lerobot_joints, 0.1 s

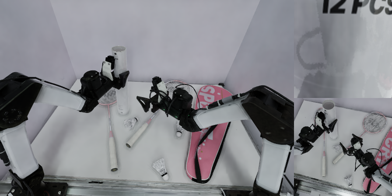R joints 49 110 58 50 0 0, 362 17 228, 65 76 -2, -76 65 0, 93. L joints -30 104 55 55 -1 0, 466 146 277, 88 -47 10, -47 -88 -1, 71. Camera -174 7 670, 75 1 -66, 3 -100 2
{"right_j1.pos": 48.5, "right_j2.pos": 110.3, "right_j3.pos": 58.1, "right_j4.pos": 50.4, "right_j5.pos": 0.0, "right_j6.pos": 0.0, "right_grip.pos": 100, "left_j1.pos": -29.6, "left_j2.pos": 103.7, "left_j3.pos": 54.7, "left_j4.pos": 54.6, "left_j5.pos": -1.1, "left_j6.pos": -0.1, "left_grip.pos": 76}

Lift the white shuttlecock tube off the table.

{"right_j1.pos": 48.6, "right_j2.pos": 110.1, "right_j3.pos": 58.2, "right_j4.pos": 50.4, "right_j5.pos": 0.2, "right_j6.pos": 0.1, "right_grip.pos": 100, "left_j1.pos": -29.6, "left_j2.pos": 103.6, "left_j3.pos": 54.8, "left_j4.pos": 54.0, "left_j5.pos": -1.1, "left_j6.pos": -0.1, "left_grip.pos": 99}
